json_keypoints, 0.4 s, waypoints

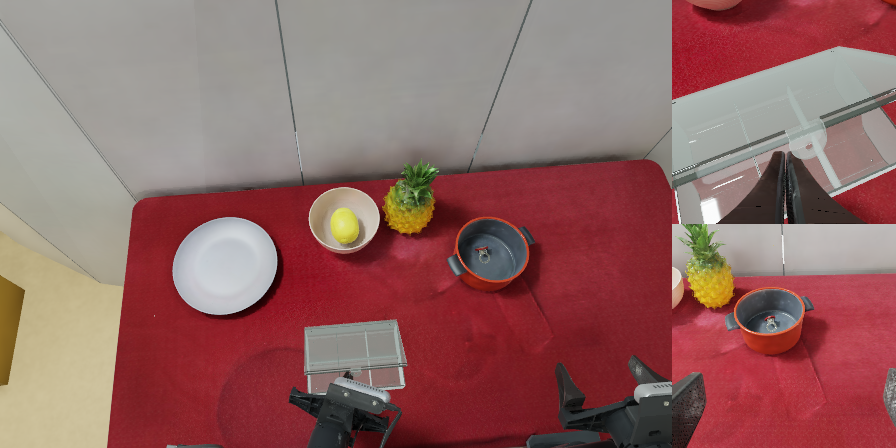R 122 -316 266, 89 0 -46, 0 -100 0, 100. L 169 39 96, 76 -28 -59, -36 -93 -2, 0. Camera 7 54 1024, 45 -2 -89, -9 -100 -2
{"right": {"points": [15.2, -316.0, 320.5, 121.8, -256.2, 265.3, 121.9, -376.0, 265.7]}, "left": {"points": [78.3, 73.1, 165.9, 165.8, 30.0, 95.3, 173.1, 48.6, 95.8]}}

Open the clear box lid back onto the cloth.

{"right": {"points": [15.2, -316.1, 320.6, 121.8, -256.2, 265.4, 122.0, -376.0, 265.8]}, "left": {"points": [95.0, 109.1, 170.6, 178.2, 54.9, 101.2, 191.9, 85.1, 101.9]}}
